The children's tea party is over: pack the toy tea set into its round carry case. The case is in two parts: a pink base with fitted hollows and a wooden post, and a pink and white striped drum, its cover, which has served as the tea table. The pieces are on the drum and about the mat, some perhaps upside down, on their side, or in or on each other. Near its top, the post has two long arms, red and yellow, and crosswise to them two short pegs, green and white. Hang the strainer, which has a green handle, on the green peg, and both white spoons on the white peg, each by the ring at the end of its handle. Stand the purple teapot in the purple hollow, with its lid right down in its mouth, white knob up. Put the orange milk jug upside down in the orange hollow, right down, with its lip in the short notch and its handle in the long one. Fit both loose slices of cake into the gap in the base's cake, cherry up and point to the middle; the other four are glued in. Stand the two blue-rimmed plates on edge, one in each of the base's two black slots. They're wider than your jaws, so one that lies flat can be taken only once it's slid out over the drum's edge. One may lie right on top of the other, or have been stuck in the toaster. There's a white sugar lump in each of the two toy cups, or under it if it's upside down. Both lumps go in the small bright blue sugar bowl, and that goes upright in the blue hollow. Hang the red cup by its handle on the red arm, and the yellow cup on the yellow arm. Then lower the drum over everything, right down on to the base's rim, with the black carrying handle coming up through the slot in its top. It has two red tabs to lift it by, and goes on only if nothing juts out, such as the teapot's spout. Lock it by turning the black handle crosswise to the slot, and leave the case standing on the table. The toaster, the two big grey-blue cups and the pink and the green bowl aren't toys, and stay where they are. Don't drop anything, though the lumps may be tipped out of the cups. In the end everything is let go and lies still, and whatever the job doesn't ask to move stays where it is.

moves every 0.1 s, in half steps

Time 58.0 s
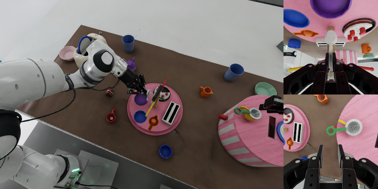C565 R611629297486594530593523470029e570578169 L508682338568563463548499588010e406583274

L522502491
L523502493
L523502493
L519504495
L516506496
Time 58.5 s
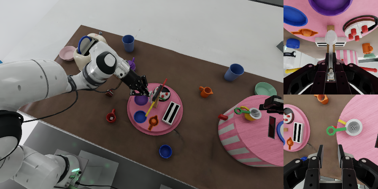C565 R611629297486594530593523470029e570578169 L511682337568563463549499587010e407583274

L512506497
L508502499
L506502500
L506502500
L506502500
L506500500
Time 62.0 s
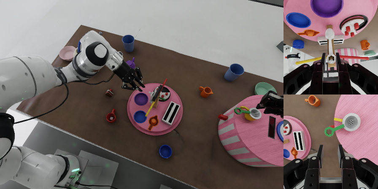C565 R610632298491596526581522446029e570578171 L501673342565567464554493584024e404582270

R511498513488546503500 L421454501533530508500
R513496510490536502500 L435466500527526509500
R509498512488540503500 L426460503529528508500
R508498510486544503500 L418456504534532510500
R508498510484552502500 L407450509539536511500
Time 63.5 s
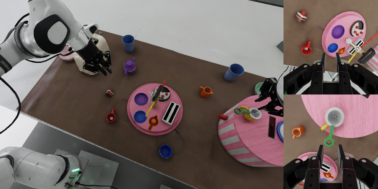C565 R613636303502600506502506400029e576578185 L461646349539592489591464519024e393579245

R508516510486546503500 L396448502541538512500
R509542505488534503500 L395450501541538512500
R507560502492522501500 L400454498539534512500
R506556500494514500500 L416466494532528511500
R507548495497510499500 L426472493528524511500
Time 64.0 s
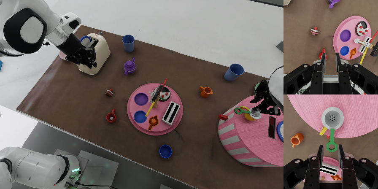C565 R614645305500600501487500401029e580578190 L447637351534594502594466492024e389581236

R506536493499508498500 L434478496525522509500
R503528492499506498500 L439480498523518510500
R503522492499506498500 L444482499523516508500
R503518492499506498500 L451486500521514509500
R502512493499506498500 L458492497516510509500
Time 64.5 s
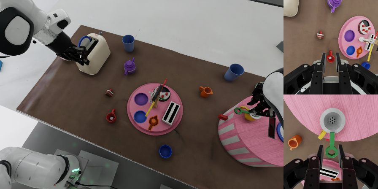C565 R614650305500600500486500401029e580578190 L441633352533594508593469480024e387582231

R502506493499506498500 L461494498514508507500
R502502495499506498500 L463494498514508507500
R502502495501506497500 L461494498516508507500
R502502495501506497500 L459492499516508507500
R502502493499506498500 L458492497516508507500
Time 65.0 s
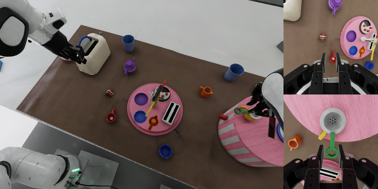C565 R614651305500600500486500401029e580578190 L438631352533594511592471475024e386582230

R502500493 L464494495514506507500
R503498492 L470498495511504506500
R503496492 L474500495509504507500
R502496493 L475502497507502508500
R500496494 L475502497507502506500
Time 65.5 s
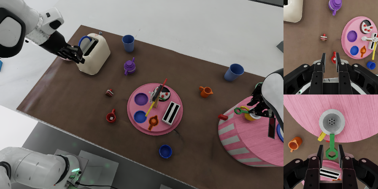C565 R614651305500600500484500401029e580578190 L437631352532594513592472473024e386583228

R498496494 L475502497507502506500
R498498494 L481500495506502504500
R499498496 L487500494
L496498495
hold
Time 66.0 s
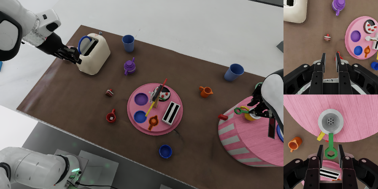C565 R614650304501600500484500401029e579578190 L434631352530594515593475472024e385584226

hold
L505502502
L505502502
L503500503
hold
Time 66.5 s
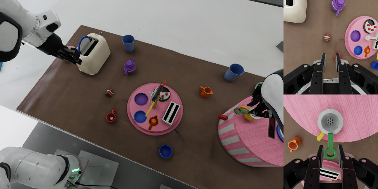C565 R614650304501600500484500401029e579578190 L434631351530594515592475471024e385584226

hold
hold
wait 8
R501510502
R501520502
R501530502
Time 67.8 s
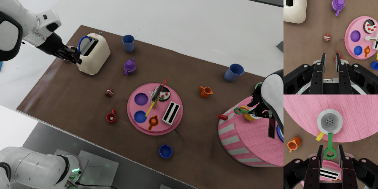C565 R614651304500600499484499401029e579578190 L434631352530594515592475471024e385584226

R499534503
R500536506
R501534508
R500528511
R500528511
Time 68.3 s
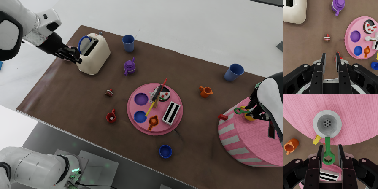C565 R614655303500600498483499401029e579578190 L434631352530594515592475471024e385584227

R500528511
R498526512
R498520512
R498516512
R499512513
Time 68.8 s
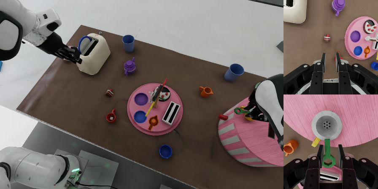C565 R614657303500600498483498401029e579578190 L434631352530594515592475471024e385584227

R499512513
R499512513
R497510510
R497508508
R497504503
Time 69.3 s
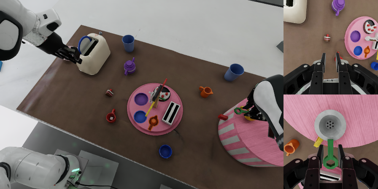C565 R614659304500600500484500401029e580578190 L434631352530594515592475471024e385584227

hold
hold
R502498499499500498471
R502498499500500500471
R500498500500500500472
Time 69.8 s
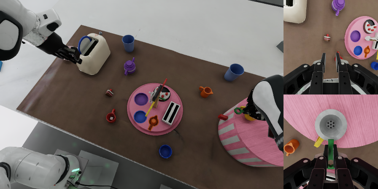C565 R614659304501600500484500401010e580578191 L434631352530594515592475471024e385584227

R500498500500500500489
R500498500500500500491
R500498500500500500491
R500498500500500500491
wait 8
R500486500
R500472500
R494448500501502504491
R484428498502502506491
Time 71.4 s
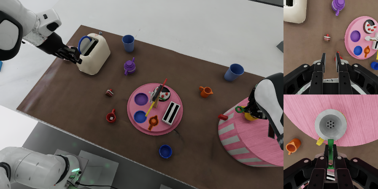C565 R614656305501600500484501401009e580578190 L434631352530594515592475471024e385584227

R455432501505506519491
R424442504511510534491
R402462507513512544491
R395476507515512548491
R419486502511508539491
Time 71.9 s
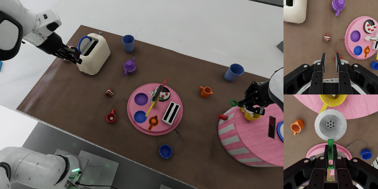C565 R602647308481598508478504403009e579578189 L434631352530594515592475471024e385584227

R418498500513508538491
R411506498514510542491
R425508495513508533491
R424518498516508535491
R418522500519508538491
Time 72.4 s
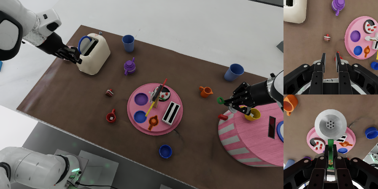C565 R587648310460590515471503404009e578578187 L434631352530594515592475471024e385584227

R429522500517508532491
R428530498518510534491
R423534502519510538491
R434530500519510531491
R435538500520510533491
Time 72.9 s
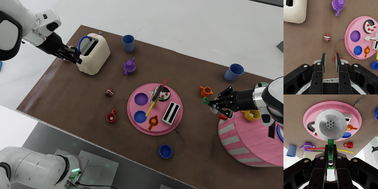C565 R574655312442578524465502406009e577577185 L434630352530594515592475471024e385584227

R432542501521512537491
R444536499519510531491
R444544500517512532491
R441548504518512536491
R449542507517512532491
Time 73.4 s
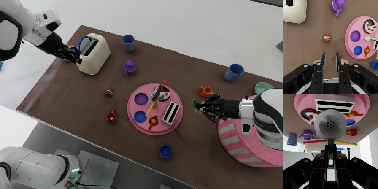C565 R562663313428561534459502409009e577577186 L434630352530594515592475471024e385584227

R450552509518512534491
R446556517519514538491
R455550518517512532491
R449552524515510528491
R442546532515510526491
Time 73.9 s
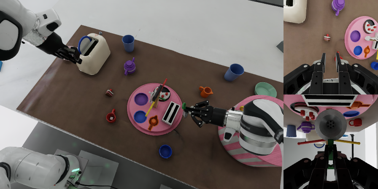C565 R552673314420543542454499411009e580578191 L434630352530594515592475471024e385584227

R449534533513508521491
R447526536510506513491
R451516539507506506491
R452506542508506503491
R457498545508506503491
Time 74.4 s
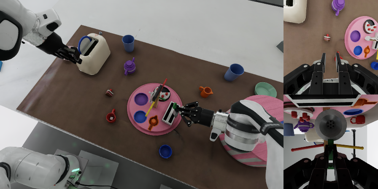C565 R543679317418537543453498412009e582579198 L434630352530594515592475471024e385584227

R465496542508506503491
R472498539508506503491
R478498537508504503491
R480498536508504503491
R480498536508504503491
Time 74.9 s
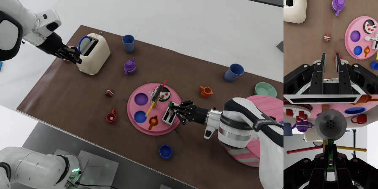C565 R538680319418537543453498412009e582580200 L434630352530594515592475471024e385584227

R480496536508506503491
R480496536507506502491
R485496532507506502491
R489494528507504502491
R495492526508504503491
